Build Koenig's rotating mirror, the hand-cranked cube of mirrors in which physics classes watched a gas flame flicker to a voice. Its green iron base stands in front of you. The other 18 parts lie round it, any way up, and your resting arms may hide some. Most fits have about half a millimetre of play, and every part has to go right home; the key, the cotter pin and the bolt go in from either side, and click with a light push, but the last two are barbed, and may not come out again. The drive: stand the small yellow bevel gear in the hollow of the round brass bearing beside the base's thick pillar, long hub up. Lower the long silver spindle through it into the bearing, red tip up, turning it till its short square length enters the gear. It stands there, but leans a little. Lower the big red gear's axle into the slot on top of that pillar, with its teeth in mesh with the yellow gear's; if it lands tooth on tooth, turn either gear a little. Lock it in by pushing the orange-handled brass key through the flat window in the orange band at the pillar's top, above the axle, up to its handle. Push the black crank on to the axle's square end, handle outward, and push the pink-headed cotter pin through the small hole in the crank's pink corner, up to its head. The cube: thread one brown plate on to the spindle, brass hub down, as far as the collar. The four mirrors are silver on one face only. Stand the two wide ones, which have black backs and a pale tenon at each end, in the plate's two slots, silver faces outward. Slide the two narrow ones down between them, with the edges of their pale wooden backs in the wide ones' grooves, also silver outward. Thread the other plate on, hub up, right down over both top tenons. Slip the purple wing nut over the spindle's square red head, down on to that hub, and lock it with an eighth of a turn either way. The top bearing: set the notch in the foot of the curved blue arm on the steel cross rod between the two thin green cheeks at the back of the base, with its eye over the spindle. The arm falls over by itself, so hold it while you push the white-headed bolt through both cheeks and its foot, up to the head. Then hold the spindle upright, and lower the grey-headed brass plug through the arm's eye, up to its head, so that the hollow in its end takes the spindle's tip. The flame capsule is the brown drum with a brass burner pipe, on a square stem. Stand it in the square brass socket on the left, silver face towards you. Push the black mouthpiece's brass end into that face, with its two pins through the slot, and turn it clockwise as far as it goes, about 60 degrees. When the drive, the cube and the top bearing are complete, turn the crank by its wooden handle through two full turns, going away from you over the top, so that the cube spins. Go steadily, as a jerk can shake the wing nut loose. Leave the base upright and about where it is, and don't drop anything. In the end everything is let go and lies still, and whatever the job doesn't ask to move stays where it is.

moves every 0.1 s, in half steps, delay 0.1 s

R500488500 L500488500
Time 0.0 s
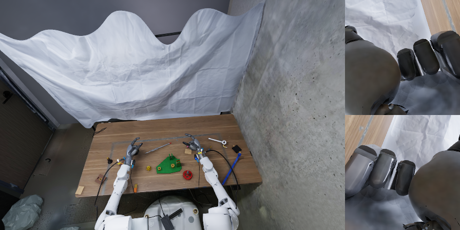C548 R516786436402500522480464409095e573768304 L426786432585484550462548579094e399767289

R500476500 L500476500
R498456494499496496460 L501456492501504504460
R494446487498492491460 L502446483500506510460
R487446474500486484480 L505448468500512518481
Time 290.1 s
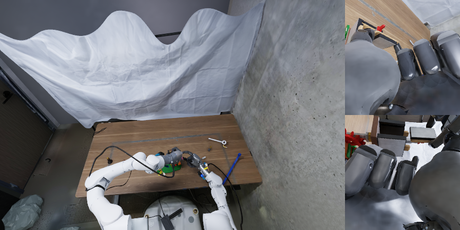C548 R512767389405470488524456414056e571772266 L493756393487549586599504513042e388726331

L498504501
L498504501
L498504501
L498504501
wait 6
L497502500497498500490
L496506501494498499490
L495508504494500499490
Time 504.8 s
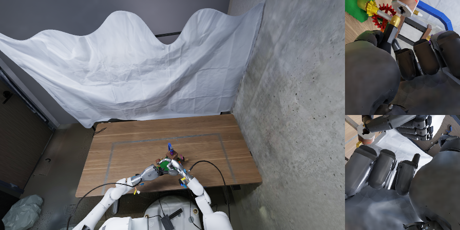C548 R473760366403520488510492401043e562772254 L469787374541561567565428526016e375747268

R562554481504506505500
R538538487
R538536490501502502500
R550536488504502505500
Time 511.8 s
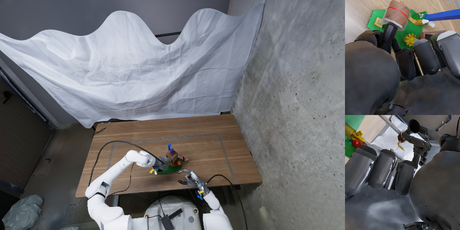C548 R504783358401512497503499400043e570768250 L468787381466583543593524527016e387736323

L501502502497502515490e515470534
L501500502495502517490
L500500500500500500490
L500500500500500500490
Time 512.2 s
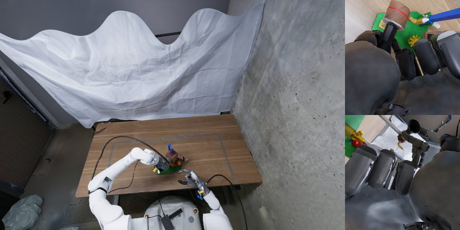C548 R504783358401512497503499400043e570768250 L468787382459581541591533526016e390732328

hold
hold
hold
hold
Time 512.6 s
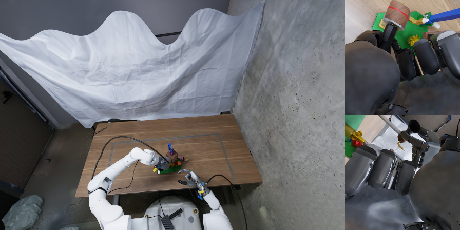C548 R504783358401512497503499400043e570768250 L468787381459581541591533527016e390732328

L500500500500500500514
L500500500500500500514
L500500500500500500512
hold
hold
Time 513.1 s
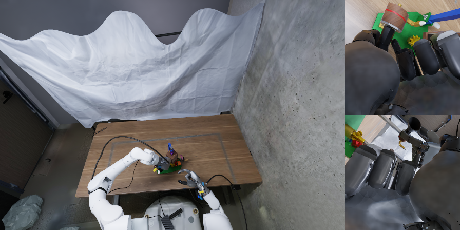C548 R504783358401512497503499400043e570768250 L468787382458581541591533527026e390732328

hold
hold
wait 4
L503494497
L505488493
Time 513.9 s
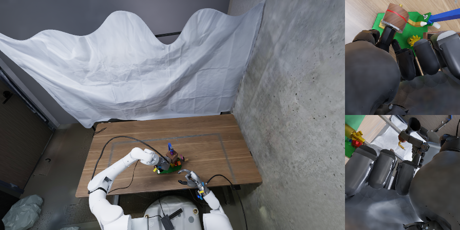C548 R504783358401512497503499400043e570768250 L468787381458581541591533527026e390732328

L516470485
L524456478
L525456480e494454521
L520462484e491448520
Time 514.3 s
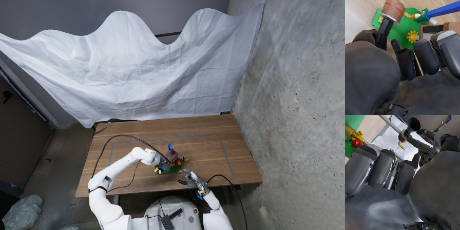C548 R504783358401512497503499400043e570768250 L471781378459582540591532527026e390730330

L504480492
L499494498
L497502500
hold
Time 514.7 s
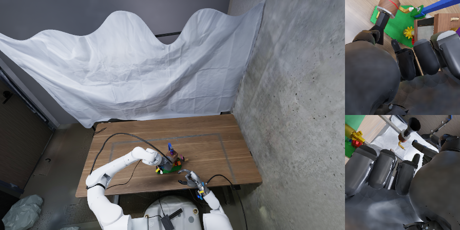C548 R504783358401512497503499400043e570768250 L473777377459581541591532526026e389724332

hold
L498488491500500500508
L499476483500500500508
L503458469501500502540
L503444462501500502536e479438506
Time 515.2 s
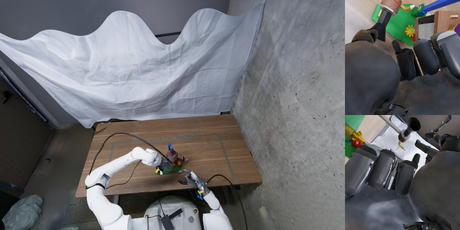C548 R504783358401512497503499400043e570768250 L473774374458581540591533526042e388722332

L503448466502502499519e478430505
L496460480
L498482488
L499494496e497484503
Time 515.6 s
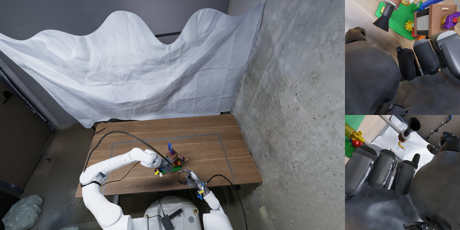C548 R504783358401512497503499400043e570768250 L474765368459582541591532526068e386713333

Le498488501
hold
hold
hold
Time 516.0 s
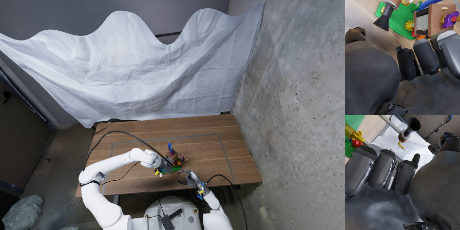C548 R504783358401512497503499400043e570768250 L474765368459581541591533526068e385712333

hold
hold
hold
hold
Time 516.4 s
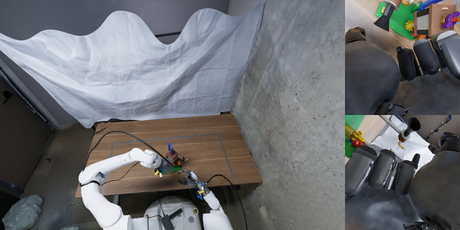C548 R504783358401512497503499400043e570768250 L474765368459581541591533526068e385712333

hold
hold
hold
hold
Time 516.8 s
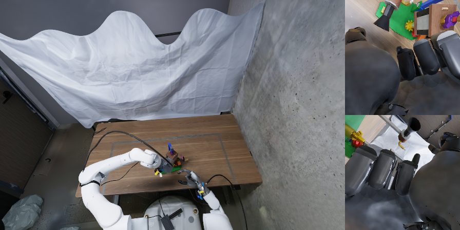C548 R504783358401512497503499400043e570768250 L474765368459581541591533526068e385712333

hold
hold
hold
hold
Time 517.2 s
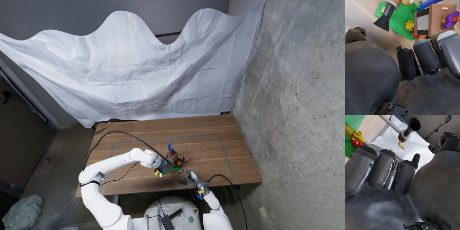C548 R504783358401512497503499400043e570768250 L474765368459581541591533526068e385712333

done
